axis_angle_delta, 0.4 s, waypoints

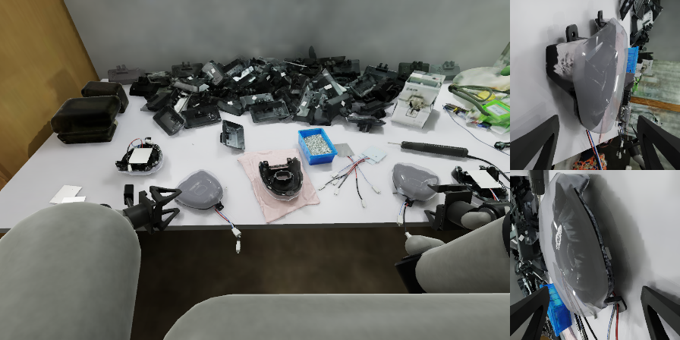R 507 -445 43, 85 7 -53, -52 -4 -85, 76. L 496 277 48, 67 -67 -32, 22 -23 95, 66. Base. Camera 63 59 612, 70 0 -71, 0 -100 0

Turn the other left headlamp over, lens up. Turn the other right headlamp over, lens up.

right position: 1.0 0.4 1.4; rotation: -0.64 -0.56 0.52 4.7; gripper: 7.8
left position: 0.0 -0.2 0.4; rotation: 0.69 -0.70 -0.20 3.5; gripper: 6.8
base: 0.0 0.0 0.0
